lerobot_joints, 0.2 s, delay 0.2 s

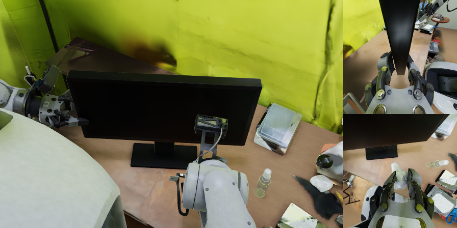R joints -90 -62 69 -123 -71 22 61, 396 -170 169, 65 15 -75, 18 -98 -4, 29. L joints 36 -39 -4 -64 59 -38 48, 431 177 185, 28 -94 -19, -96 -28 -1, 31. Camera -44 -228 863, 62 22 -76, 33 -94 0
{"right_j1.pos": -90.3, "right_j2.pos": -62.0, "right_j3.pos": 69.2, "right_j4.pos": -123.2, "right_j5.pos": -71.2, "right_j6.pos": 22.1, "right_j7.pos": 61.2, "right_grip.pos": 24, "left_j1.pos": 36.4, "left_j2.pos": -39.1, "left_j3.pos": -3.7, "left_j4.pos": -64.4, "left_j5.pos": 59.3, "left_j6.pos": -38.0, "left_j7.pos": 48.4, "left_grip.pos": 25}

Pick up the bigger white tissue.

{"right_j1.pos": -92.0, "right_j2.pos": -65.8, "right_j3.pos": 61.9, "right_j4.pos": -116.4, "right_j5.pos": -77.5, "right_j6.pos": 25.4, "right_j7.pos": 57.2, "right_grip.pos": 19, "left_j1.pos": 36.4, "left_j2.pos": -39.1, "left_j3.pos": -3.7, "left_j4.pos": -64.4, "left_j5.pos": 59.3, "left_j6.pos": -38.0, "left_j7.pos": 48.4, "left_grip.pos": 20}
